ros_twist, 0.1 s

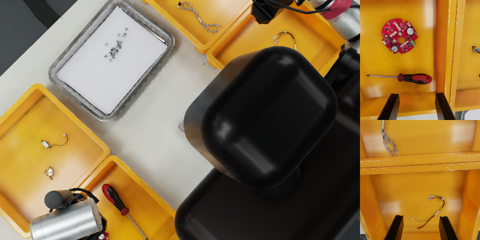R 255 -407 161, 1 1 -100, -9 -100 -1, 48. L 235 311 158, 4 3 -100, 100 -8 4, 48. Camera 120 95 1163, 11 -12 -99, -73 -68 0

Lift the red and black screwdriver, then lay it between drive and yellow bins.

right_twist: {linear: {x: 0.000, y: 0.000, z: 0.000}, angular: {x: 0.00, y: 0.00, z: 0.00}}
right_gripper: {position: 0.048}
left_twist: {linear: {x: -0.044, y: -0.045, z: -0.038}, angular: {x: -0.11, y: 0.00, z: 1.59}}
left_gripper: {position: 0.048}
